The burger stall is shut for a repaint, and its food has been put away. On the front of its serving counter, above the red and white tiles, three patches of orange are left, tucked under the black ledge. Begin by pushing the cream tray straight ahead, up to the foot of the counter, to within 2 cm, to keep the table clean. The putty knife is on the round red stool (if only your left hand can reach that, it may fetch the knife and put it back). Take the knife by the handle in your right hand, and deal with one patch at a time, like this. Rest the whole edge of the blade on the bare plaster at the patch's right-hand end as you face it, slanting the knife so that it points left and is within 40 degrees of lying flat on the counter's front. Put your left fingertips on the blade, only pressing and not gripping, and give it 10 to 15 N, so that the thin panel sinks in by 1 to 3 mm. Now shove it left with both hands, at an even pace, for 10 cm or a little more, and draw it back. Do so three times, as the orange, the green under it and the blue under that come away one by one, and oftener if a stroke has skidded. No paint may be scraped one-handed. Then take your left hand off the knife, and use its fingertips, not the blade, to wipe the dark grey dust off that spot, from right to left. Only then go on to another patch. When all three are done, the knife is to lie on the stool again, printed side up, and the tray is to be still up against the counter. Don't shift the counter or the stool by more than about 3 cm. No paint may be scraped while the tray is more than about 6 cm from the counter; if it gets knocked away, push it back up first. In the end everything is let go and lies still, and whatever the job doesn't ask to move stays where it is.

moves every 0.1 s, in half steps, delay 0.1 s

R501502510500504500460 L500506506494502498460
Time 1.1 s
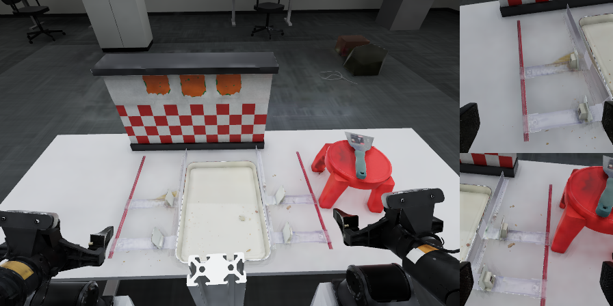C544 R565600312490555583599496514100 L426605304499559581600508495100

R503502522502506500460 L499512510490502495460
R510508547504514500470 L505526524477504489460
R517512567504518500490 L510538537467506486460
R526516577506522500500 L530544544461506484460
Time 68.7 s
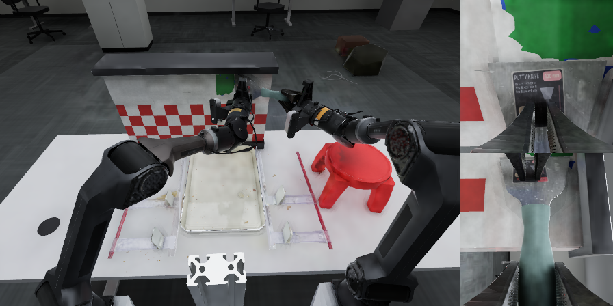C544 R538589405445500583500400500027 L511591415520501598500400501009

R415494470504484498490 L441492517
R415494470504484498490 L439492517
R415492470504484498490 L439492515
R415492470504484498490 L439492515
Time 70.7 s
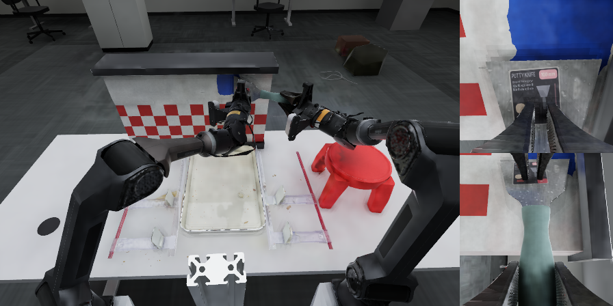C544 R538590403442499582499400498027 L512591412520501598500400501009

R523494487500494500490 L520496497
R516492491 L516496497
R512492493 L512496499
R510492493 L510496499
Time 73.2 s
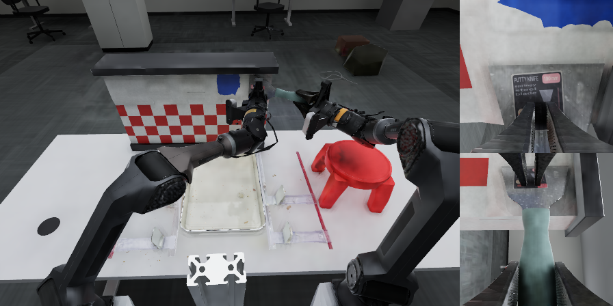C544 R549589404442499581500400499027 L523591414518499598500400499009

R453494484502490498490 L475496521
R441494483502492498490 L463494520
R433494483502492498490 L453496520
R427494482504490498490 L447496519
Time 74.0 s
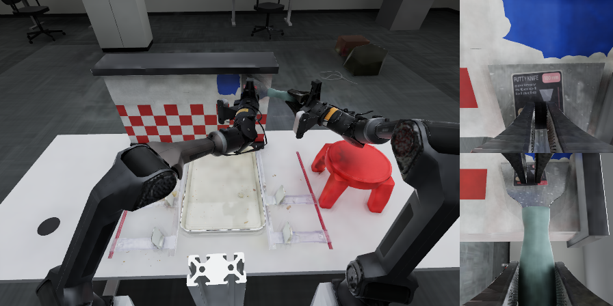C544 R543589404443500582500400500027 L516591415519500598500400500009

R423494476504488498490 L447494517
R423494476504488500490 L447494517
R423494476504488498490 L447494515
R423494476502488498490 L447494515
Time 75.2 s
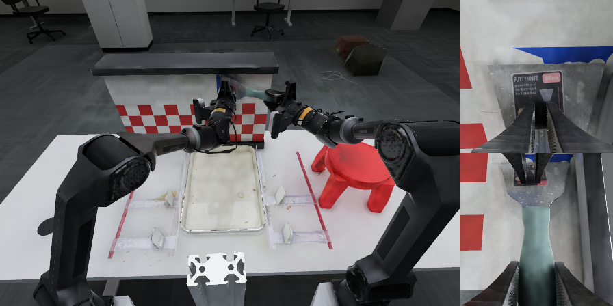C544 R526589404443500582500400500027 L499591415520500598499400500009

R433496481504490498490 L448496501
R453498480504492498490 L459498484
R471500480504494498490 L468500466
R511500477 L494496458502502502500
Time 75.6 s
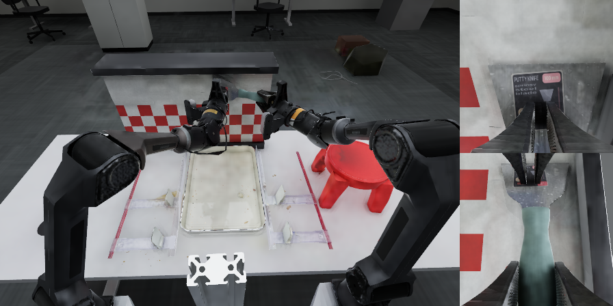C544 R520589403442500581499400499027 L493591413519501598500400501009

R551500475 L520488455504506502500
R555498479 L528482465504506500500
R563496477500502500490 L534480472504508500500
R567494473 L531480478504508502500
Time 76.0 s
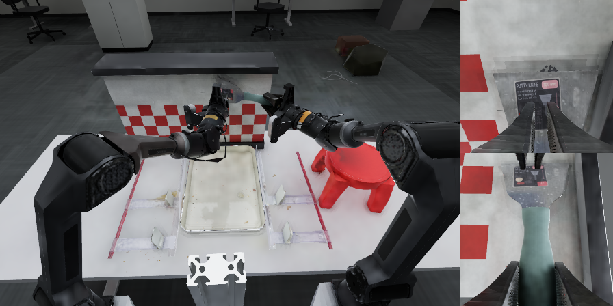C544 R526590401441499581499400498027 L495592408521500598501400500009

R576496472500502500490 L533482480504508504500
R580496470500504500490 L539478488504508504500
R576496472 L540476496504508502500
R565498473 L538480504502508502500
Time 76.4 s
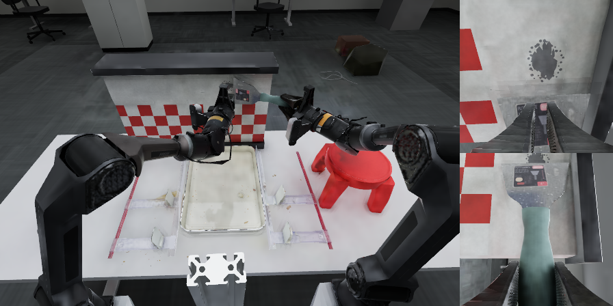C544 R539589398443499582499400499027 L500590406525499597502400498009

R541498480 L526494503
R533498482502500498490 L522502507
R529498481 L522502509498504502500
R531498482 L521500511
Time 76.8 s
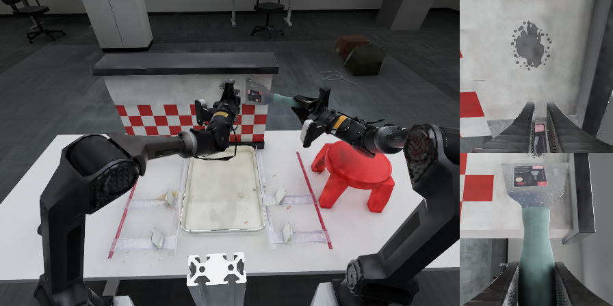C544 R547589395443499582499400498027 L504588407527498596503400497009

R527498483 L520500509500504502500
R521498485500502500490 L516500507
R517500487 L514500505498504502500
R515498489 L516500505
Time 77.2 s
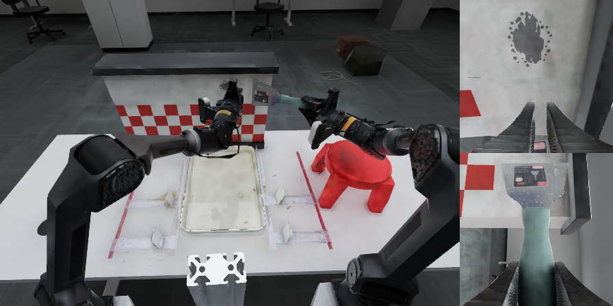C544 R552589394444499583499400498027 L506588409528498596503400497009

R515498489 L514500505
R517498489 L514500505498504502500
R513498489 L512502503
R507498490 L508502500
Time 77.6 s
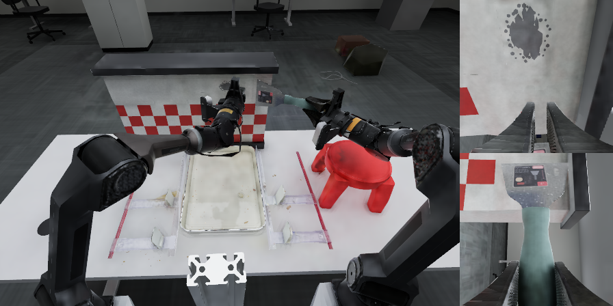C544 R555589393444499583499400498027 L508587409529498596503400497009

R500498492 L506502500
R498498494 L504500500
R498498494 L504500500
R498500494 L504500500
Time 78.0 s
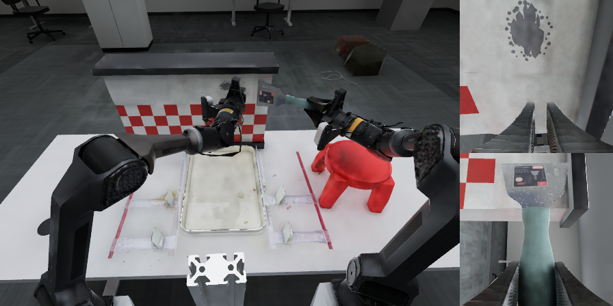C544 R555589393444498583499400497027 L508588409530499595503400497009

hold
hold
hold
hold
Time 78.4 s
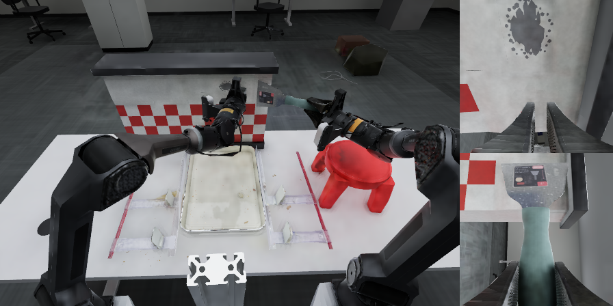C544 R555589392444499583499400498027 L509588409531499595504400498009

hold
L500498504502504502500
L500498508502508504500
L503498518504516506500
L499498528504520506500
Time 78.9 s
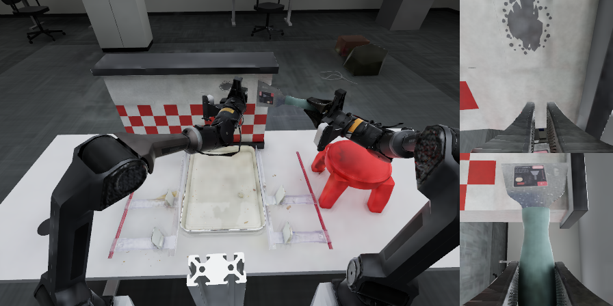C544 R555589392444499583499400498027 L510587410534499594506400497009

L496498530504522506500
L496500530504524508500
L498500530504522508500
L496500530502518506500
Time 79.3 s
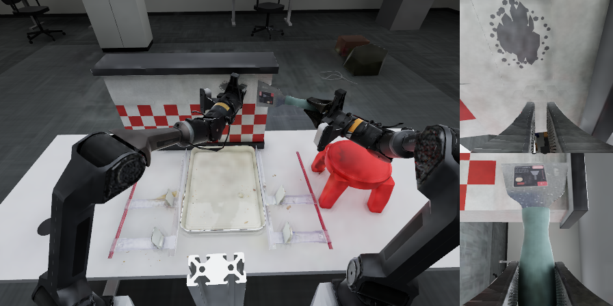C544 R555589392444499583499400498027 L510587415545499589510401494009

L490502530500512502500
L484500529500508500500
L469500522
L455500520
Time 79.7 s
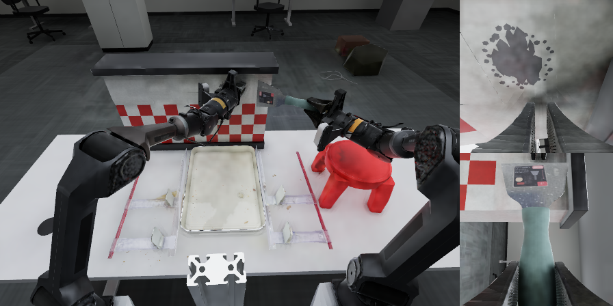C544 R555589392444499583499400498027 L509587418553500585512401492009

L439500519
L421500518498494498500
L395502519498492498500
L379500520498492496500
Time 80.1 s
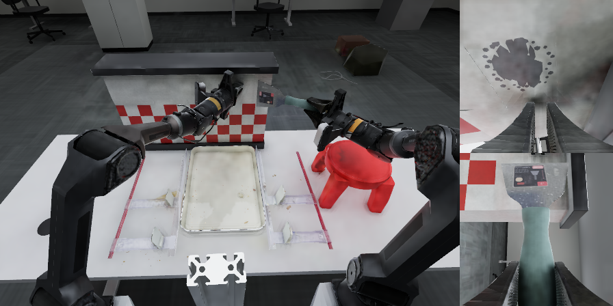C544 R555589392444499583499400498027 L506588418556500583512401491009

L387500518498492496500
L397500513498490496500
L403500509496490496500
L423500510496490496500
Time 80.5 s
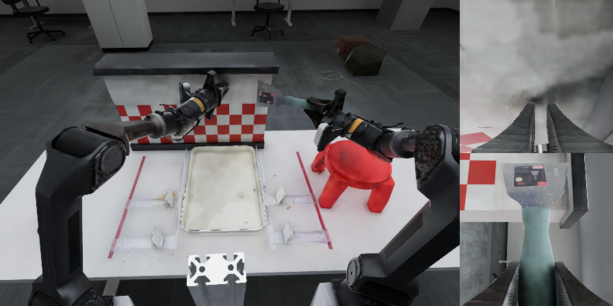C544 R555589392444499583499400498027 L494588418556499583512401491009

L442500497496492496500
L453500486498492496500
L459498480498494496500
L473490477
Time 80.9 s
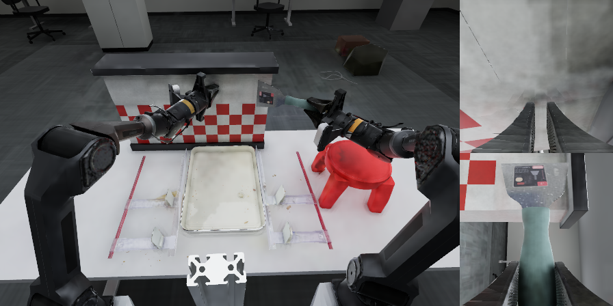C544 R555589392444499583499400498027 L487589417553501585513401494009

L485484475
L489484477
L487484477
L487484477
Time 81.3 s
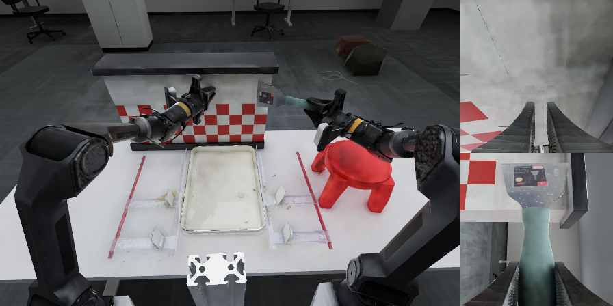C544 R555589392444499583499400498027 L485590414553502585513401494009

L489486479
L491486486
L493486490
L492486494
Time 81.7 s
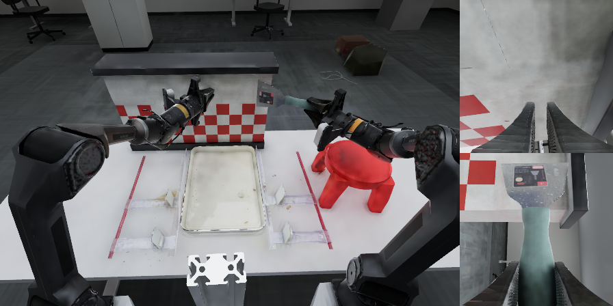C544 R555589392444499583499400498027 L484590412553502585513401494009

L494486494
L494484494
L494484494
L494488496
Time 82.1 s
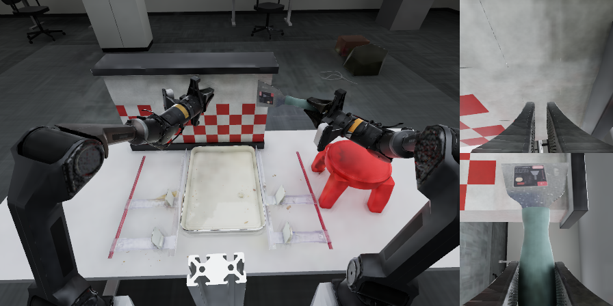C544 R555589392444499583499400498027 L484589412553501585512401493009

L496492498
hold
hold
hold
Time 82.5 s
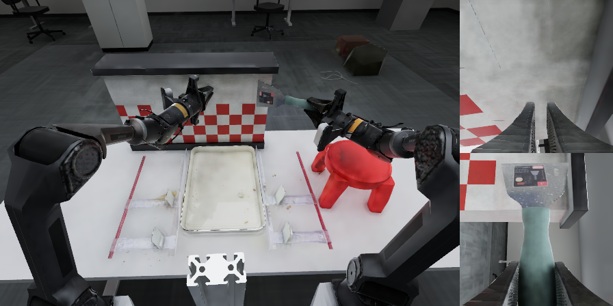C544 R555589392444499583499400498027 L483588411552499585511401493009

hold
R501498490496504504490 L496500496
R503498482494508508490 L494500492
R506500462487516517490 L487502483
R511504450483522523490 L483500477
R513510445478528531490 L479500473
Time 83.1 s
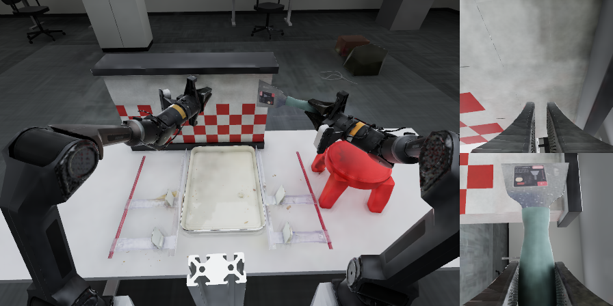C544 R555588387447498585504400500027 L482588409552500585511401493009

R517512445478530533490 L480500469
R519516451478530537490 L480500467
R520518457480528537490 L480502467
R522520465482526539490 L480502467
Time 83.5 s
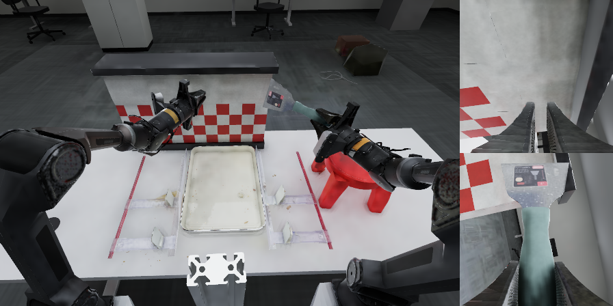C544 R557589377463500593522403508027 L477587404551499586510401493009

R524522469482526539490 L480502467
R527522475482528539490 L482502465
R531522480482528539490 L482502465
R535524484484526539490 L484502467
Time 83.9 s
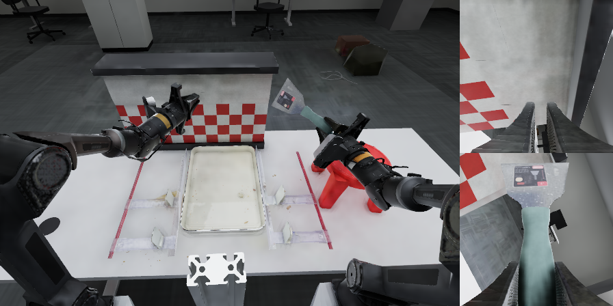C544 R561592372478501597543410511027 L473587399551499586510401493009

R535524486484526541490 L483502471
R537524490486526541490 L489502477
R536524494486526541490 L495502484
R538526496486526539490 L498502492
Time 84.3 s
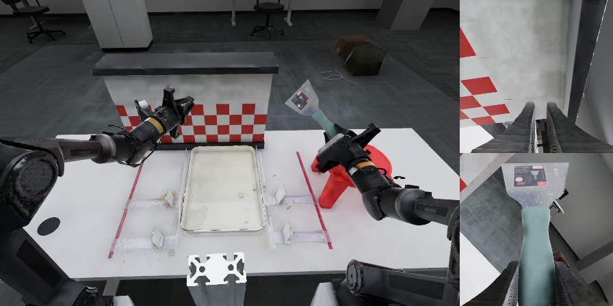C544 R568595369493505600563423509027 L470587394551499586510401493009

R538526496486526539490 L502502496
R538528496486526541490 L504504498
R538528498486524541490 L504504498
R536530498486524541490 L504504498
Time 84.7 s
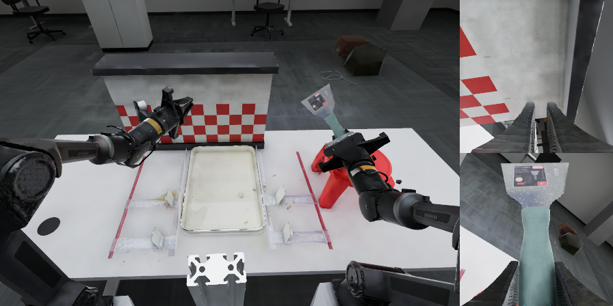C544 R575598368507512599579438502027 L470587394552499586510401492009

R536530498488524539490 L504504498
R534530498488524539490
R532530498488524539490
R530530496488524539490
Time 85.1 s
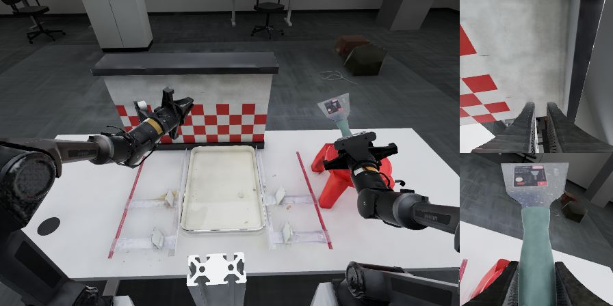C544 R582603367519521596590457492027 L470587394552499585510401492009

R530528496488524539490
R530524496490524540490
R528522493490524540490
R527524489492522540490
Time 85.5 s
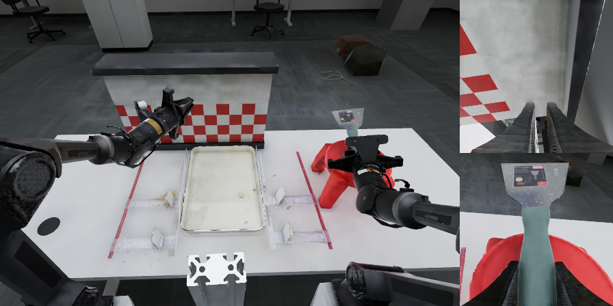C544 R588609365527533590595476480027 L470587394552499585510401492009

R527524485492522538490
R525530487494518532490
R518530493495514522490
R512528497497510516490
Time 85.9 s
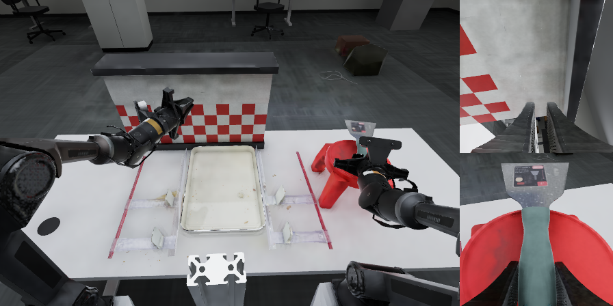C544 R592614362532543585594494468027 L470587394552499585510401492009

R506534498496504508490
R504532500
R500526504
R498522506
